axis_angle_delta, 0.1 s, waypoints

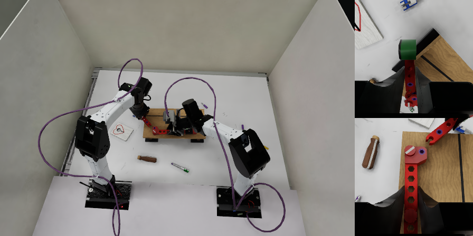R 285 43 99, -5 87 -49, 100 7 2, 22. L 359 184 106, 22 18 -96, 70 -71 3, 17. Camera -108 -23 984, 47 2 -88, 5 -100 0

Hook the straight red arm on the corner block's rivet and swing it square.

right position: 0.3 -1.3 0.5; rotation: -0.02 0.34 -0.94 1.2; gripper: 1.0
left position: 1.5 -1.1 -0.7; rotation: -0.04 0.64 -0.77 3.1; gripper: 0.3
